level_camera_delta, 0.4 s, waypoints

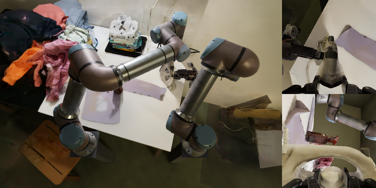R 196 945 656, -99 -15 -2, 15 -97 -18, 46. L 180 826 688, 0 100 0, -98 0 -18, 44. Camera 1053, -2 88 47, 100 2 0

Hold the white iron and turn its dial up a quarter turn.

R499496500507508465497 L500500500500500500461
